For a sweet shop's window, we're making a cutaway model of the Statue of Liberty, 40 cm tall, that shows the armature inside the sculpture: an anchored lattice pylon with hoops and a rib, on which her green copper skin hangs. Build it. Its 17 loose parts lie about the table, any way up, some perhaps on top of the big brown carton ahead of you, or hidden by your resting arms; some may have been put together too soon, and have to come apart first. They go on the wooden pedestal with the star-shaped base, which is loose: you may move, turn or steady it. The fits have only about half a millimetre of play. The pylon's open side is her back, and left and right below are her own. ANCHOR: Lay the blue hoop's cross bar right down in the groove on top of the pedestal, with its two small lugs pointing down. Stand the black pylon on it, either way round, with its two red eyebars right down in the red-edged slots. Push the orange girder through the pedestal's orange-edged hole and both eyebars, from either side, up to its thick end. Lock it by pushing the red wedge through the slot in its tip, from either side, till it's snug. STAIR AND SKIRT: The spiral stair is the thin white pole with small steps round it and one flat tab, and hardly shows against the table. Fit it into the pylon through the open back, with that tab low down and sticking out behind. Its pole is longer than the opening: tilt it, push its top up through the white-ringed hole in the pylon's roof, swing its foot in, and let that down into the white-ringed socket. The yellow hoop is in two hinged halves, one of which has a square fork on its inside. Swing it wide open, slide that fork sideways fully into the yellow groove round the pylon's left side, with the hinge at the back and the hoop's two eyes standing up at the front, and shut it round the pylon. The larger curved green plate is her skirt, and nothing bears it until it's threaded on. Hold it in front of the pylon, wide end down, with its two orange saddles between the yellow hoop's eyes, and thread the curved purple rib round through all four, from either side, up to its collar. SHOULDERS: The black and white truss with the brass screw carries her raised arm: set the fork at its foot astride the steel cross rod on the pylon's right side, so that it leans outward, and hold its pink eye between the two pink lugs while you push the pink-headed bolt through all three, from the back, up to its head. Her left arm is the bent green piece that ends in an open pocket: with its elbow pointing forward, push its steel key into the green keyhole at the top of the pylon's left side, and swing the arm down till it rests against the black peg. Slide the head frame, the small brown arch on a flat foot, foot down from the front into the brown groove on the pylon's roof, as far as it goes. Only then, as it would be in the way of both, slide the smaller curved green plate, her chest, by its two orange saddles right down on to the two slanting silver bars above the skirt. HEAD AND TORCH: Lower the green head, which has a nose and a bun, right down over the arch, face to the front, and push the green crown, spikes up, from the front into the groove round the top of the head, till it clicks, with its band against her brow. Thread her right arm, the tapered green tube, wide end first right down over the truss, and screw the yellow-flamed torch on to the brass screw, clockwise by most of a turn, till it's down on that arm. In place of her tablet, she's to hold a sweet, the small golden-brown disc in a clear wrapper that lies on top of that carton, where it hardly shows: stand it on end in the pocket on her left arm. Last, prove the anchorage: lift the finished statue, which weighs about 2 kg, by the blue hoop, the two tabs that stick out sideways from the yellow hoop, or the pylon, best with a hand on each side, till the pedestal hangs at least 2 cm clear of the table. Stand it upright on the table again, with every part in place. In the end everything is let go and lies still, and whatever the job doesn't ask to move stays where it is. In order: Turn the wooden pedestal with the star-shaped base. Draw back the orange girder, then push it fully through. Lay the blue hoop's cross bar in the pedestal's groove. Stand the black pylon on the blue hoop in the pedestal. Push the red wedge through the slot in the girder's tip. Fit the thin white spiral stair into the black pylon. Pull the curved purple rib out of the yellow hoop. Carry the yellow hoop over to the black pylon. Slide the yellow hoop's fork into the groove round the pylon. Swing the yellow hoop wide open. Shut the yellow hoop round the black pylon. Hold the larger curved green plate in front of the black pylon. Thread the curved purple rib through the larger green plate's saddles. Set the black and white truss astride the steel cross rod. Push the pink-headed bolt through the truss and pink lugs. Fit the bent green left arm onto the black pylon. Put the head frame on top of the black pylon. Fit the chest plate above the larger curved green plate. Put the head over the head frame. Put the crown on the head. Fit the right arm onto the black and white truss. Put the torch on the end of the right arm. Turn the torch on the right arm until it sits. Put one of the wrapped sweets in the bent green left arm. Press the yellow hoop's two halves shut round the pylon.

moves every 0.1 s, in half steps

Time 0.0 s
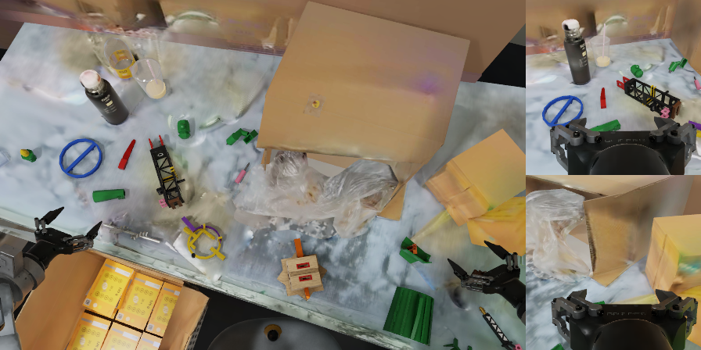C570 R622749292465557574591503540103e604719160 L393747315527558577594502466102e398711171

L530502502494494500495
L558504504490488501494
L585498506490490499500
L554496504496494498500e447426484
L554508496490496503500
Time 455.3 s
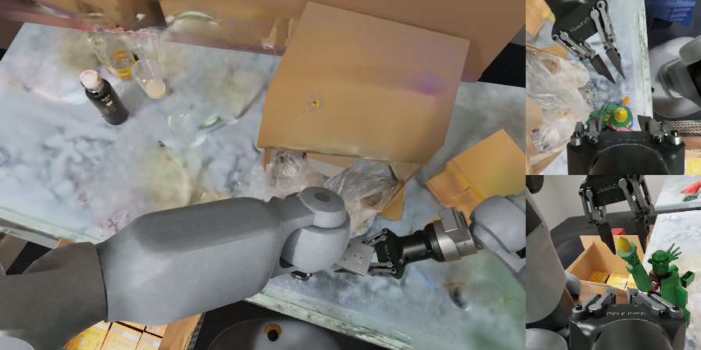C570 R536707275414549485496522597018e654661215 L523700280512599508467511406055e440582248

L496500502506462496500e533462431
L494500502506478498500e526472448
L492502505
hold
hold
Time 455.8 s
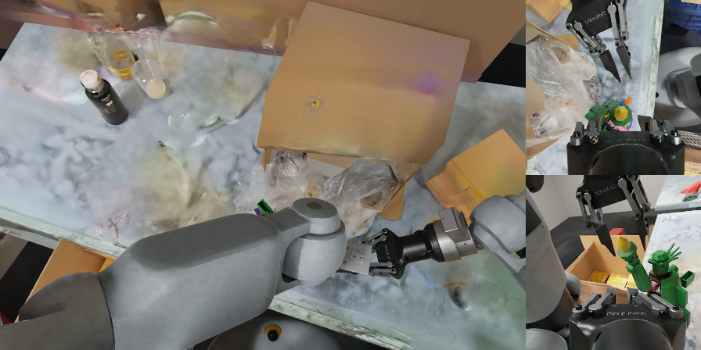C570 R536707275414549485496522597018e654661215 L523700280512599512480514403055e446578240

hold
L502500500501508514500
L506500498502518530500
L512496501504514524460e597482461
L510494505503508512460e551492480
L500496506502502506460
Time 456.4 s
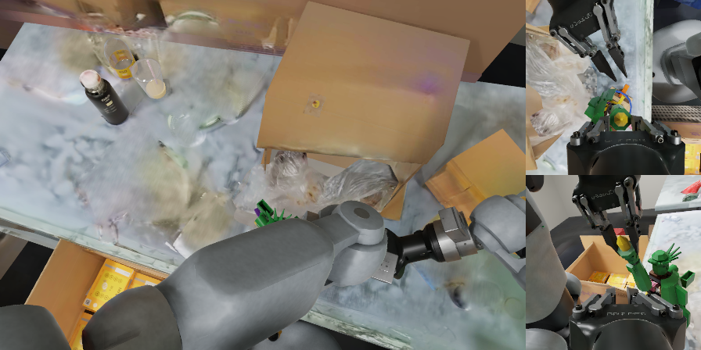C570 R536707275414549485496522597018e654661215 L523700280497599513469511406032e459576236

L502500500500500502470
L502500500500500500470
L502500500500500500470
hold
hold
L500500500493512488490
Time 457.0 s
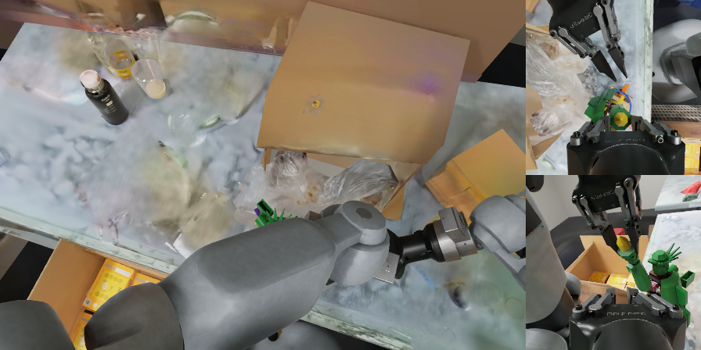C570 R536707275414549485496522597018e654661215 L524700280499599512467511406032e458576238

L498498500486524479490
L492500499485530485490e445512522
L492504497488536495490e472512524
L496502498490538501490
L498500500492536503490
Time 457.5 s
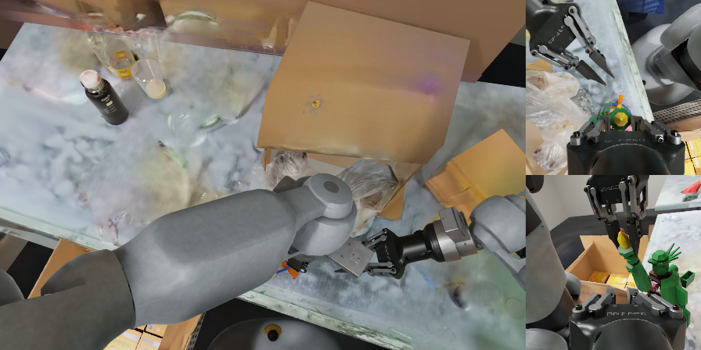C570 R536707275414549485496522597018e654661215 L522700280508600500440505420032e448580245

L500502500494536506490
L500502500494534506490e488530555
L500502500494534506490e482536563
L502502498492534505490
L502502496494534506490
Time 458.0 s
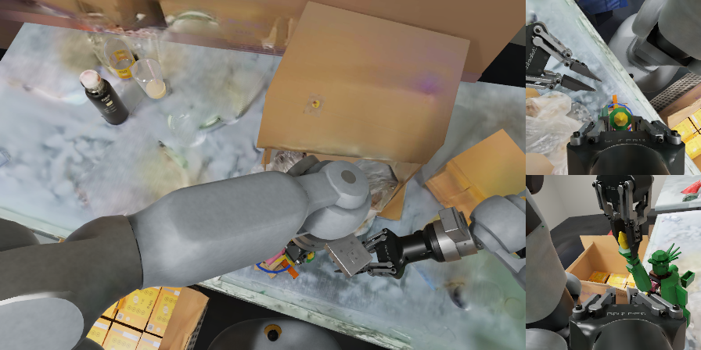C570 R536707275414549485496522597018e654661215 L522701279501600493418497443032e447585255

L500500500494534506490
L500500500494534506490e501528542
L500500500494534506490e499530544
L502502498494534504490
L500502500494534506490
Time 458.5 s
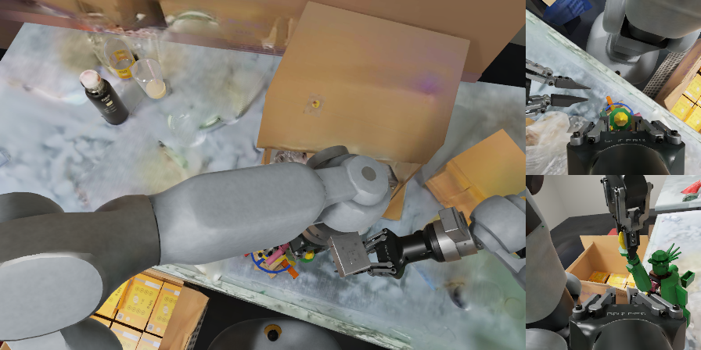C570 R536707275414549485496522597018e654661215 L522701279493599490404490472032e449590262

L500500500494534506490
L500500500494534506490
L500500500494534506490
L500502500496534506490
L500500502496534506490
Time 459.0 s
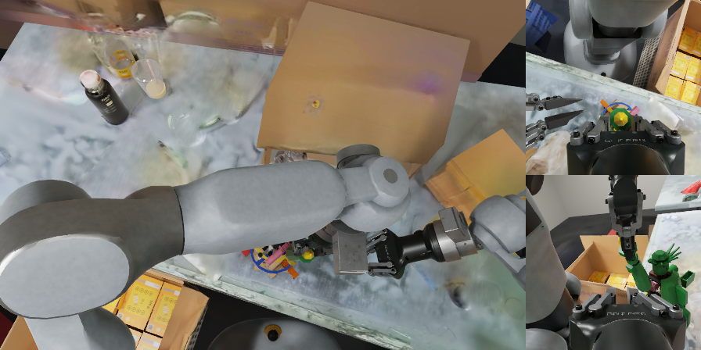C570 R536707275414549485496522597018e654661215 L521701279484598489401484504032e454592266

L500500500494534506490
L500500502494534506490
L500502502494534506490e524502502
L500502500498520504490e518496497
L498500502
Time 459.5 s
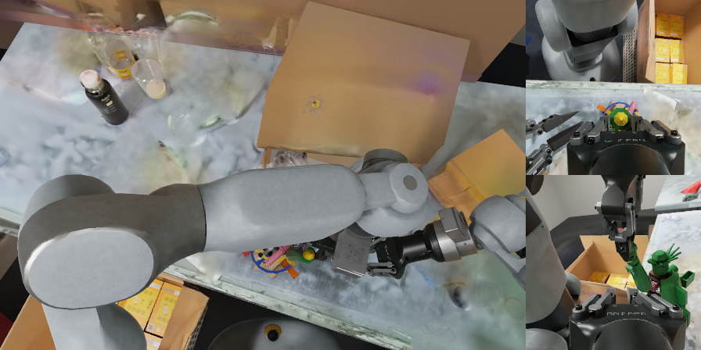C570 R536707275414549485496522597018e654661215 L521701279477597490406481529032e458594268

hold
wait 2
L498500500500500500526
L498500500500500500526
L500500500500500500522
L500500502500500500507
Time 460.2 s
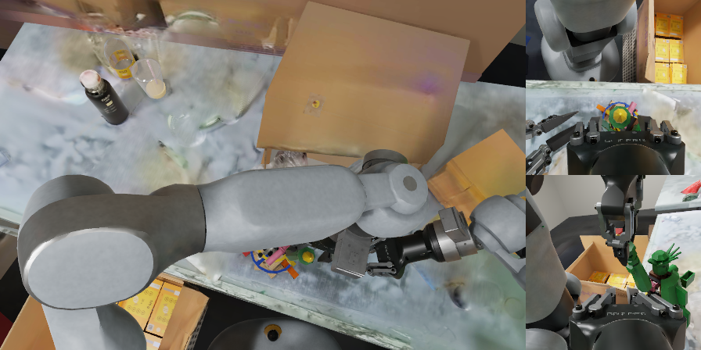C570 R536707275414549485496522597018e654661215 L521701279477597490406480529055e458594267

hold
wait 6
L500500500502484498500
L502500500506468494500
L502498500505464492500
L500498498506464494500
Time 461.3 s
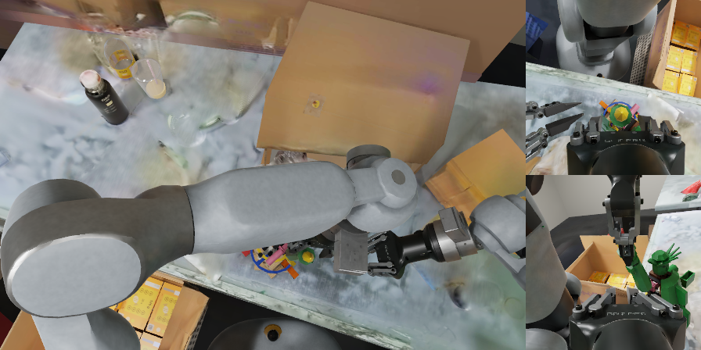C570 R536707275414549485496522597018e654661215 L522701280483598489402484507055e455592265

L500500498506462494500e486482477
L500500498508464493500
L498500500508464493500
L500500498506464494500
L500500498506462494500
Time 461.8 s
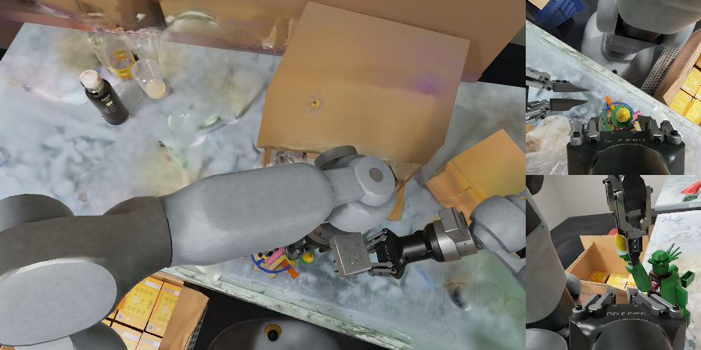C570 R536707275414549485496522597018e654661215 L522701280493599490404490473056e451588260

L500500498506462494500e472500496
L498498498506464494500e468504500
L504500496506464494500
L502500496506464494500
L500500498508464493500e470502496
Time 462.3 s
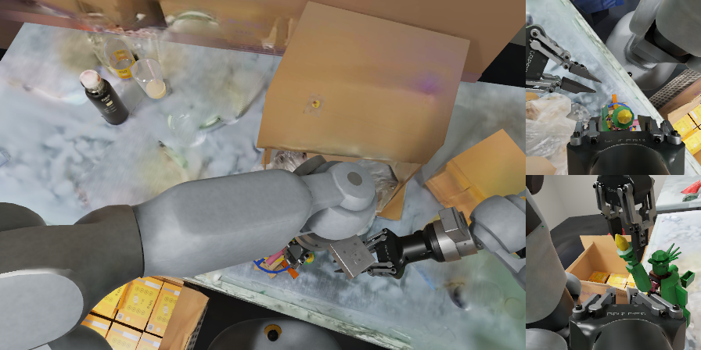C570 R536707275414549485496522597018e654661215 L522701280501600495419498441056e445588258

L498500500508464493500e470504498
L504500494504466494500
L500500496506464494500
L500498500508464493500
L498498498506464494500e503472458
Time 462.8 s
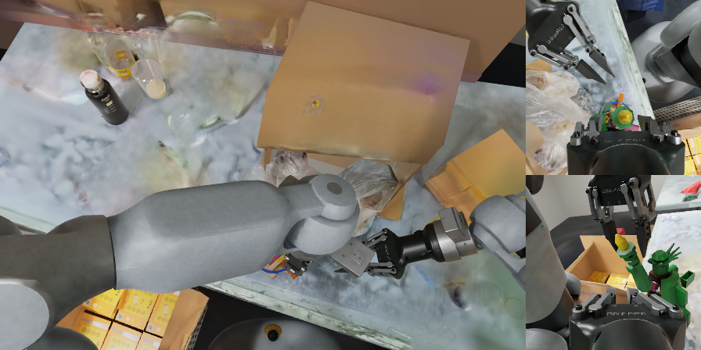C570 R536707275414549485496522597018e654661215 L523701280508600501444506417056e439587256

L500498498506464494500e512466447
L494500504510464497500
L496502500508464495500
L498500496504480498500e512482467
L494500500e511488479
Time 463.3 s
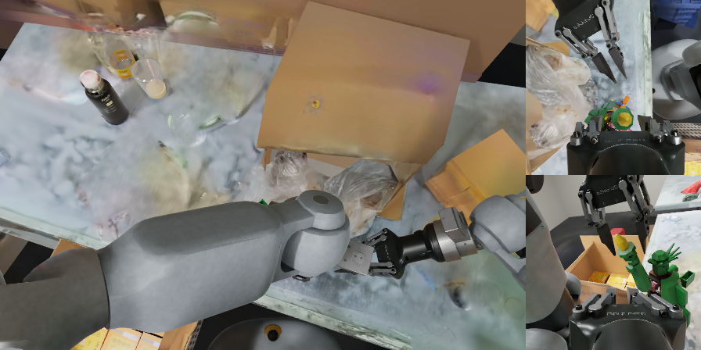C570 R536707275414549485496522597018e654661215 L523701280511599509468512406056e441581247

hold
hold
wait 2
L500502498510514499500
L500502496518530501500
L497502490512522501460e516476449
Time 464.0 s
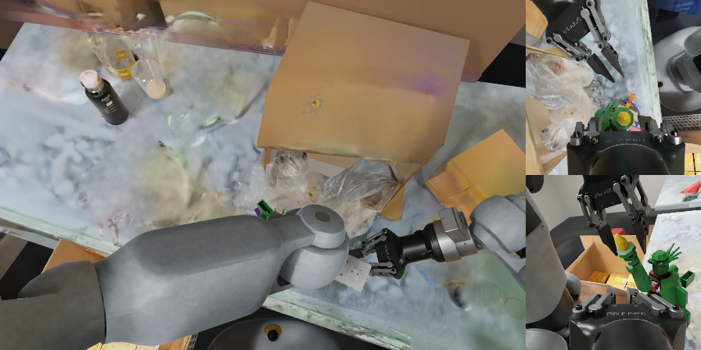C570 R536707275414549485496522597018e654661215 L523701280512598514457518411050e441580244

L499500492504508500460e526474448
L494500504504502502460
L498500502502500500470
L500500502500500500470
L498500500500500500470
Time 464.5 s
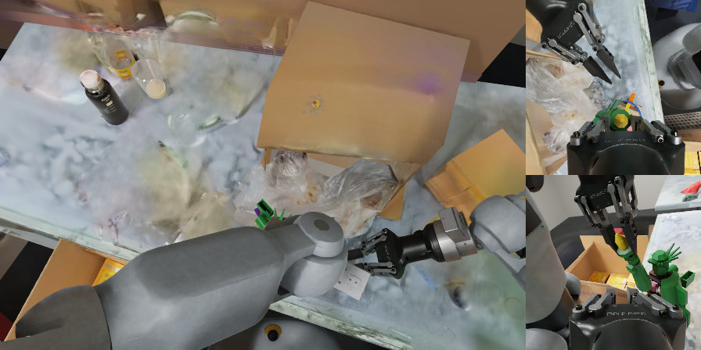C570 R536707275414549485496522597018e654661215 L523701279512598516455520413032e445577238

L498500502
L500500502488510507490
L502500502475520512490
L504500506479526510490
L504500506486532507490
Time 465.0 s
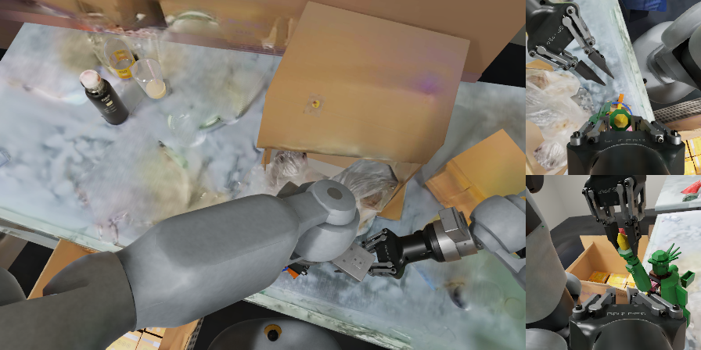C570 R536707275414549485496522597018e654661215 L523701279507600501440505420032e448580245

L502500502490536507490
L500500502492534507490e490530555
L500502502494534506490e484534559
L504502498494534504490
L502502498494534504490
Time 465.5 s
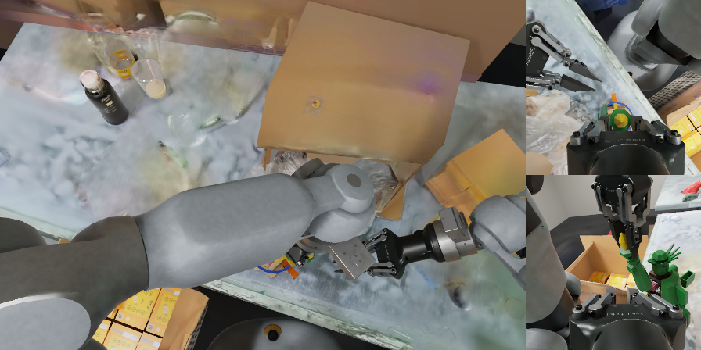C570 R536707275414549485496522597018e654661215 L522701279500600494418496443032e448585255

L500502498494534506490e501526538
L500500500494534506490e501528542
L502502498494534504490
L502502500494534506490
L502502500494534506490
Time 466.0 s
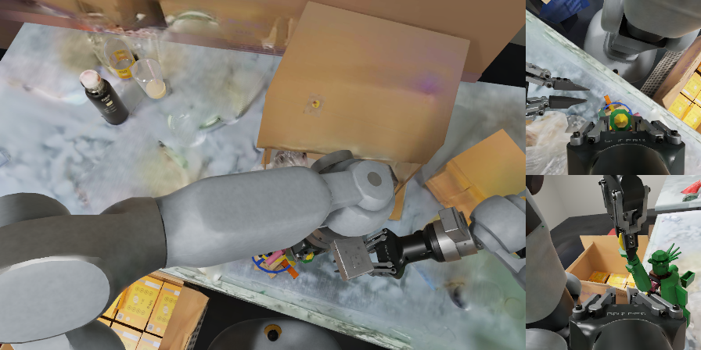C570 R536707275414549485496522597018e654661215 L522701279491599491404489473032e450589262

L502500502494532504490e512518525
L500500500494532506490e512518523
L500502498494534506490
L502502500494536504490
L500502500494534504490
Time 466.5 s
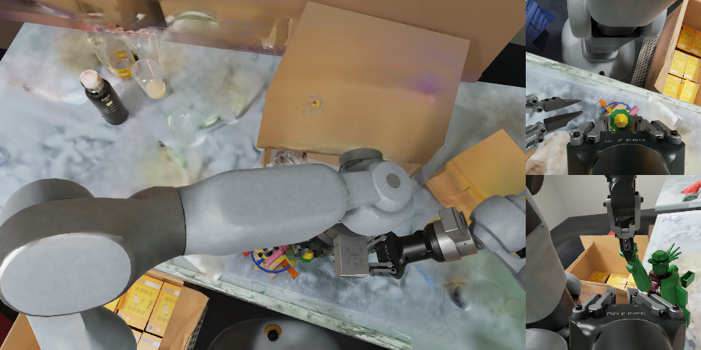C570 R536707275414549485496522597018e654661215 L521701279483598490402483504032e454593266

L500502500494534506490
L500500500496530506490e526496496
L502502500496524504490e524492492
L500500502498512502490
hold
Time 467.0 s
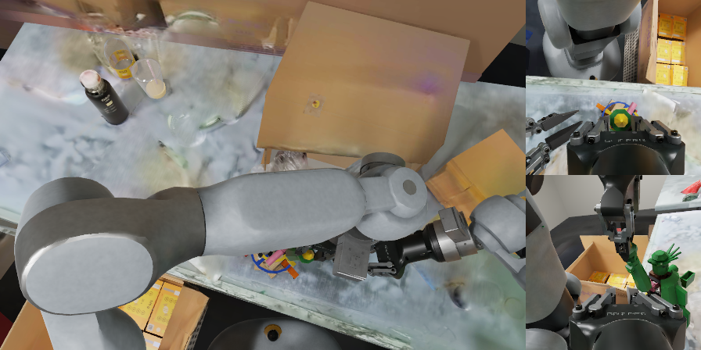C570 R536707275414549485496522597018e654661215 L521701279477597491405480524032e458593267

hold
hold
L500500502500500500526
L500500500500500500526
L500500500500500500522
L500502500500500500507
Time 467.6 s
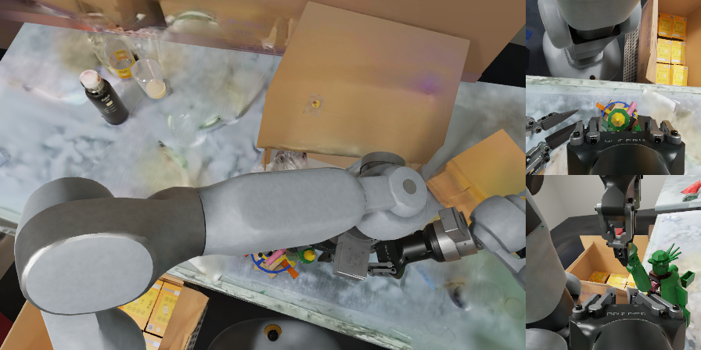C570 R536707275414549485496522597018e654661215 L521701279477597491405480524055e458593266

hold
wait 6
L500500500502484498500
L502500498506468494500
L500498500506464494500
L498496500506464494500
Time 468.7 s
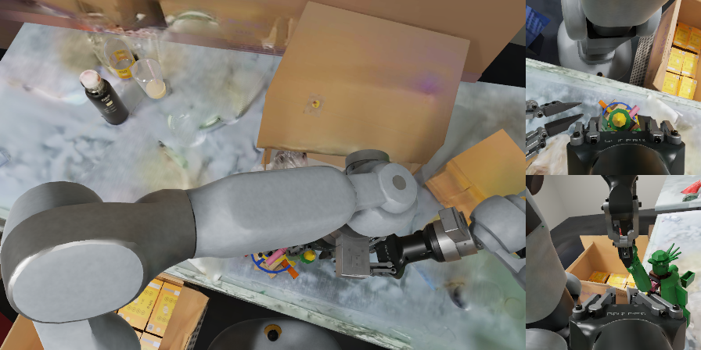C570 R536707275414549485496522597018e654661215 L522702279483598490401483503055e456591264

L500498502506462494500
L500498500506462494500
L500498500508464493500
L498498500508464493500
L498498500505464492500e468498494
